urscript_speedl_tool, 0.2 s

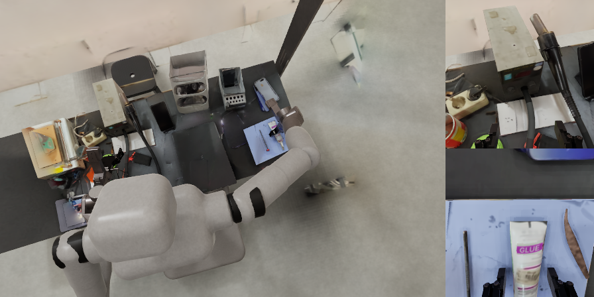R 279 1424 386, 0 100 0, 92 0 40, 52. L -486 1227 249, -9 58 81, 99 1 10, 70. Camera 1449, 0 98 21, 100 0 0

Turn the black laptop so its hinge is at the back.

speedl(in_tool([-0.001, -0.003, 0.002, 0.00, 0.00, 0.00]), a=5) # right
rq_move(54) # right
speedl(in_tool([0.000, 0.000, 0.000, 0.00, 0.00, 0.00]), a=5) # left
rq_move(0) # left
